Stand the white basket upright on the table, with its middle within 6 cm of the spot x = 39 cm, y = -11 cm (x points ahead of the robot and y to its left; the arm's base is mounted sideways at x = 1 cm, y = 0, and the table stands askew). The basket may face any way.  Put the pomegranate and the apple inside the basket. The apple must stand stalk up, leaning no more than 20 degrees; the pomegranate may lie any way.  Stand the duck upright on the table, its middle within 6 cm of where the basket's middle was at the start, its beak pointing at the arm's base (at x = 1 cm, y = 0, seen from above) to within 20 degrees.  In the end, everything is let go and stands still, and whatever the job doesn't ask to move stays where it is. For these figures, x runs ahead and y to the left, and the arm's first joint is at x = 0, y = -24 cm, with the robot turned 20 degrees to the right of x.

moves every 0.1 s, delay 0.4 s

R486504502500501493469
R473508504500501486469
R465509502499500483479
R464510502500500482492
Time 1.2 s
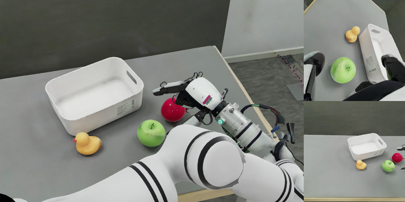C546 R507674407415553505470445578095e571648328

R478505500500500489500
R479505500501500489500
R473508501502500484500
R464506498503498482500
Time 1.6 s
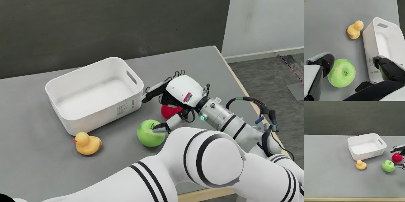C546 R495678409429570507460452578066e572645326

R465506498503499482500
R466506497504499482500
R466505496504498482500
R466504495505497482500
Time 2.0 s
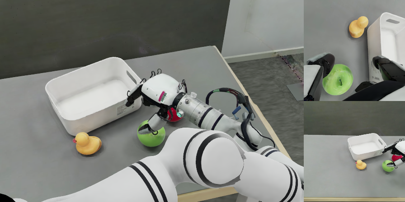C546 R485681409445583508450459577066e573644330

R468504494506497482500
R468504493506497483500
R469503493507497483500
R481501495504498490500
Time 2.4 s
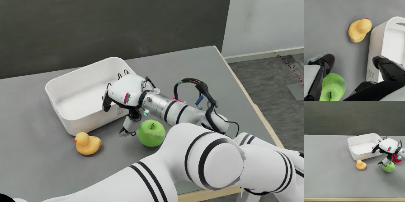C546 R471683407467594513439469573066e570644342

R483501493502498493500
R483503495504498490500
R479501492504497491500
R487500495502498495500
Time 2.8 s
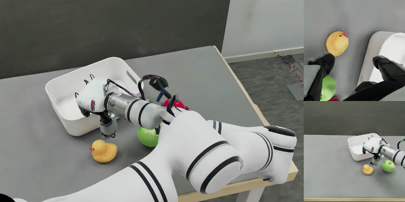C546 R459684405486597520431476568066e559647358

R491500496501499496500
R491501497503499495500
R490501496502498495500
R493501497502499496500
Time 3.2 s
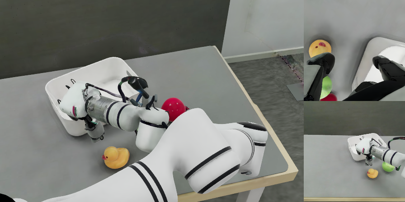C546 R453685403497597525426481565066e549652364

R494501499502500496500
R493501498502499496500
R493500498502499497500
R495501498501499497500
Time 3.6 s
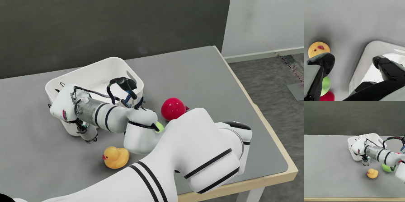C546 R450685402503596528424484563066e542654366

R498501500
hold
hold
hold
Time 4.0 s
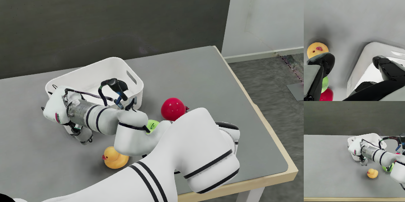C546 R447685401507595531422486561066e537655367

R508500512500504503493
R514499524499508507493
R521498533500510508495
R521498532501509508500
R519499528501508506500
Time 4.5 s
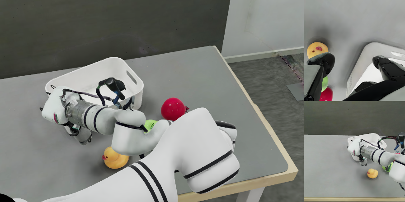C546 R448685402506595530423485562065e539655367

R520499526501508506500
R519498524501507507500
R518499522501506505500
R514499517501505504500
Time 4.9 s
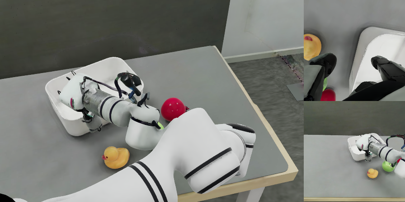C546 R456684414499596529434478572061e547654363

R511499513501504504500
R510500511501503503500
R509500509501503502500
R507499507
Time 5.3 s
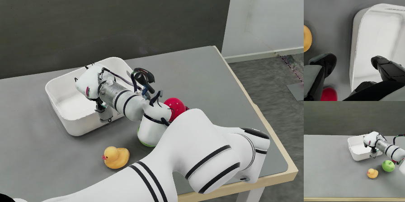C546 R462684423494595530443472577061e552653360

R505499506501502502500
R505500506
R506501506500502502500
R505499505
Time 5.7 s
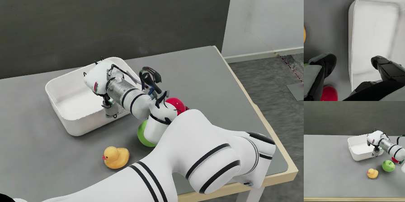C546 R465684426492595531447469579061e554653357

R504499504
hold
hold
hold
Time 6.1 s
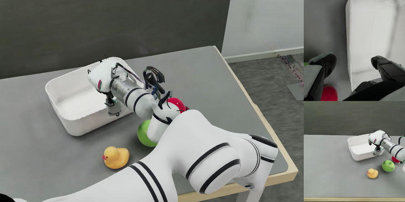C546 R467684428490594532450468580061e555654356

hold
R500509500
R500516500
R500519499
R500511500
R500508500
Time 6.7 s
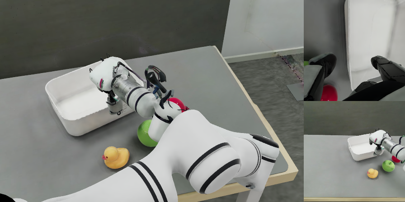C546 R468684429490594532450467580061e555654355

R499507500
R499509499
R499508500
R500507500
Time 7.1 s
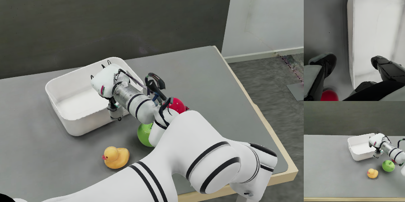C546 R468690429490594532450468580061e554657352

R500507500
R500506500
R500503500
hold
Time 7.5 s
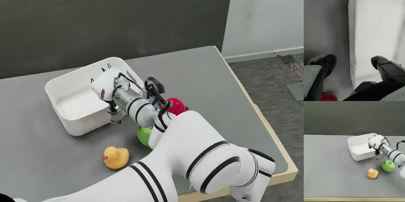C546 R468693429490594532450468580061e553659350

hold
hold
R499500500500500500460
R500500500500500500460
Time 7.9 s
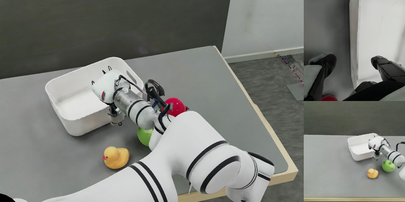C546 R468695429490594532450468580061e552659349

R500500500500500500460
R500500500500500500470
R500500500500500500483
hold
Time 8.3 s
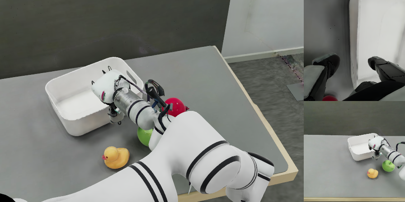C546 R468695429490594532450468580032e552660349

hold
hold
hold
R500493500
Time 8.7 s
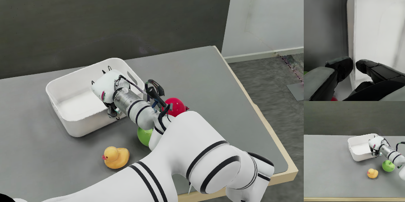C546 R468695429490594532450468580003e552659349

R500485500
R499479501
R498476501
R498484501
R498492501
R499497500
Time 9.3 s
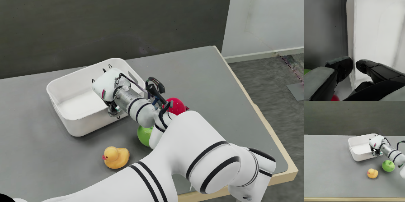C546 R468691428491595531450469581003e553657351

R499497500
R499497501
R499497501
R499496501
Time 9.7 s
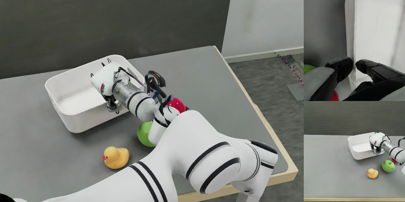C546 R468688428490595531450469581003e554656354

R499496501
R499496501
R499496501
R499496501
R499497501
R500498501
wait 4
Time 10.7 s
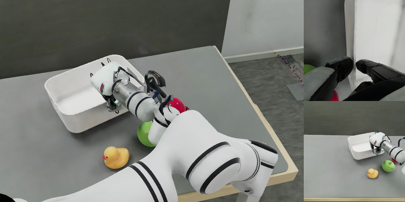C546 R468687429490594532450468580003e555655354

R491500488501494500500
R483501475501488500500
R484502477500489500500
R486502477499489500500
R485502473499486500500
R483502472499487500500
R486502471500487500500
R487501469500485500500
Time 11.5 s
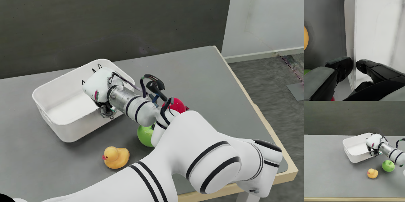C546 R463687421486594531439467572003e557653354

R489501472500487500500
R492501471499487500500
R494501466499485500500
R495501469499487500500
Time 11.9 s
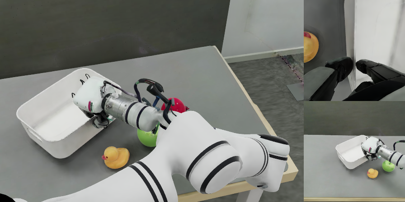C546 R456688409480594528426467558003e560649355

R497501470499488500500
R499502471499488500500
R499502471499489500500
R499502479499492500500
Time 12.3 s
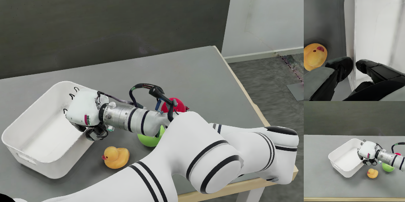C546 R453687397475594523416467543003e564644355

R499507487499495500500
R500511492500497500500
R501513494
R500510495499499500500
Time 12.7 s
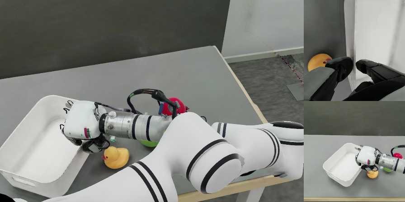C546 R453688387472594519411467531003e566642355

R500508497499498500500
R500508497
R500509496
R500509495499499500500
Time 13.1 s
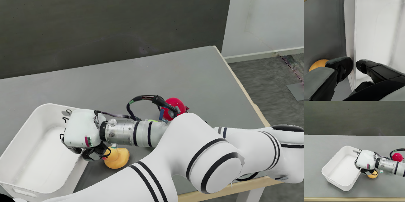C546 R453691385472594519410467528003e566643354

R501508497
R501505499
R501503499
R501502499
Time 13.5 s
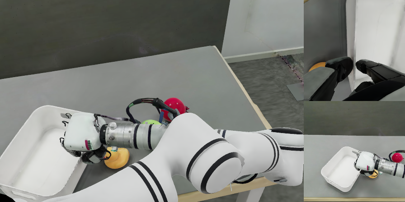C546 R453694383471594518409467526003e566644353

R501502499
R500502500
R500502500
R501502500
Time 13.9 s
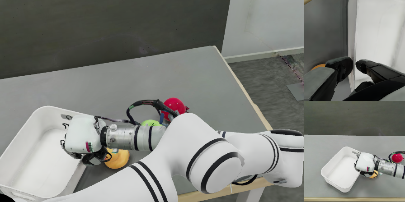C546 R453694383471594518409467525003e566644353

R501502500
R501502500
R500502500
R500502500
R501502500
R501502500
R501502500499501500540
R501501501499501500540
R501500502499501500540
R502500502499501500540
R505490511498505500540
R509482519497508500540
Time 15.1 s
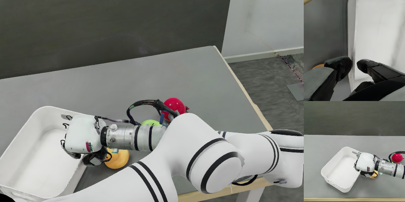C546 R453694383471594518409467526020e566644353

R519486524497510501540
R527494523497511501534
R529498521496511501524
R531501518497511501515
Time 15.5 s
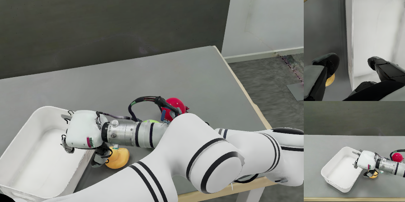C546 R454690388471594518411467531060e568642352

R533505515497510501509
R535508514496510501507
R524506510497507501505
R525505510498507501505
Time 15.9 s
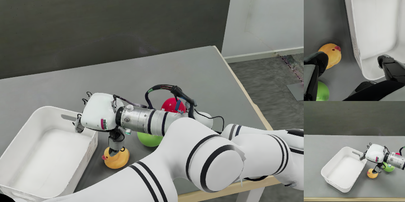C546 R465686396471594520417465544087e572639347

R531504511498509502500
R537506514497511502500
R525504509497507501500
R525503509498507501500
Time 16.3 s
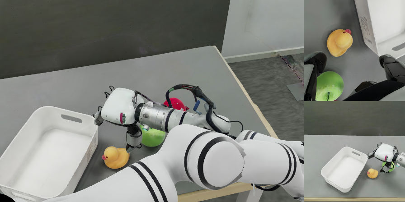C546 R476688401471594520423465553089e575638338

R530501509498508502500
R532503510497509501500
R526502508498507501500
R521502506498506501500
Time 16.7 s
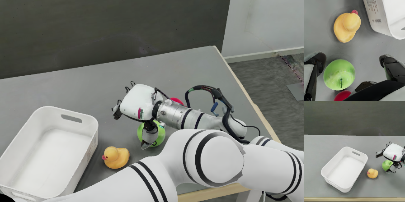C546 R487688405471593522430464562090e577637331

R518503505498505501500
R515502504498504501500
R512502503498503501500
R510503502499503501500
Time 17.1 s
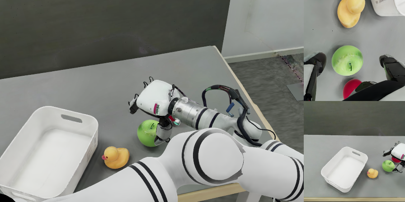C546 R497688409472593523437464569090e577636327

R510503502499503501500
R510503502498503500500
R510502503498503500500
R509503502499503500500
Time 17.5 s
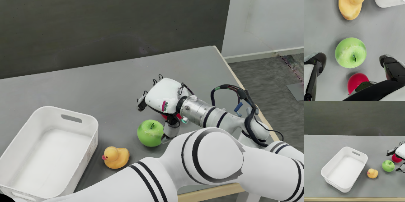C546 R501687410472593523440464571090e578635325

R506503501
R503503500
R503503500
R503503500
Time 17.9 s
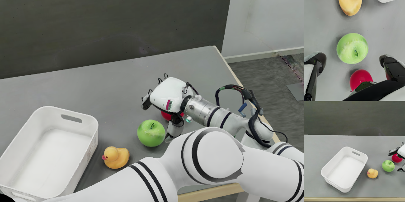C546 R504687411472593523442464573090e578635324

R503503500
R503503500
R502503500
R502502500
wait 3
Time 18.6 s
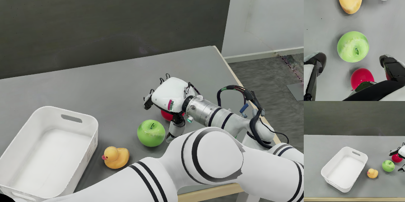C546 R505688411472593523442464573090e577636323

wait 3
R496513503
R493524505
R494518503
R495515503
R494516505
R494518504
R496510503
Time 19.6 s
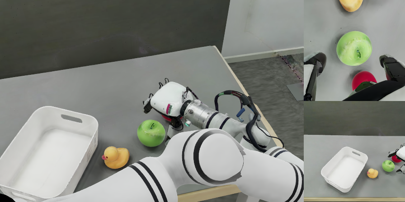C546 R503694412472593523443465574090e575640325

R497508502
R497508502
R496508502
R496507502
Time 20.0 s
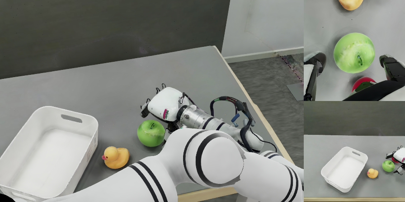C546 R502700414472593523443465574090e573644326

R497507502
R497507501
R497506502
R498503501
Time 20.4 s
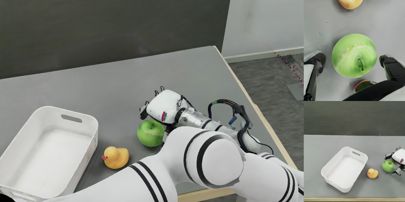C546 R501703415472593523443465574090e571647327

hold
hold
hold
hold
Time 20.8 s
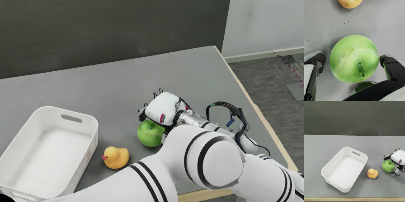C546 R500705415472593523443465574090e570648328

R499500500500500500460
R499500500500500500460
R500500500500500500460
R500500500500500500460
R500500500500500500460
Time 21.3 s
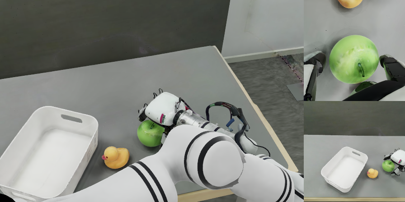C546 R500705415472593523443465574082e570648328

R500500500500500500460
R496488499
R493475497
R489463496
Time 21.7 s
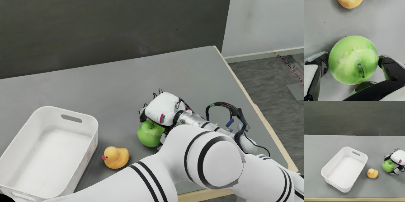C546 R500706415472593523443465574077e570648328

R488460495
R488462495
R490466495
R495481497
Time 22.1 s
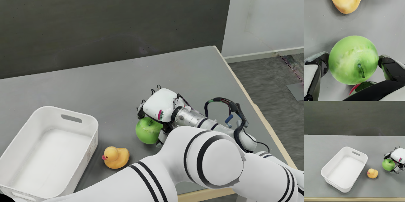C546 R498698414472593523443465574077e573644328

R498494499
hold
hold
hold
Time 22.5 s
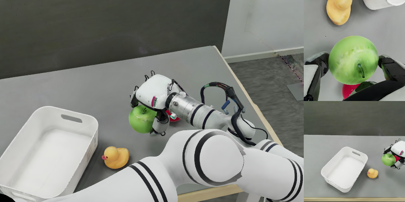C546 R494685413472593523443464574077e576639328

R486495495500497500490
R473491489500495500490
R477491491500496501490
R478492492500496500490
R473491490500496500490
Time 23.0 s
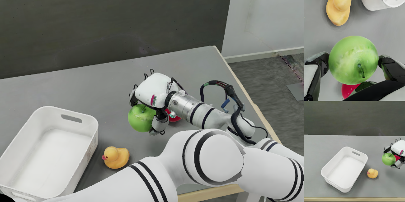C546 R493685412473594522442465574077e576638329

R466487486500494501490
R467490486500494500490
R467491486500494500490
R467491486500494500490
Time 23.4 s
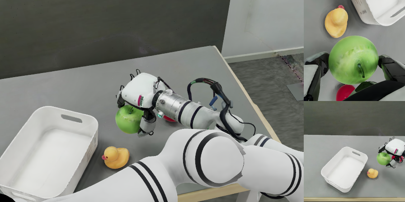C546 R482681408471593521438465570077e575639334

R467493486501494500490
R467495485501494500490
R467497484500494500490
R467498484500494500490
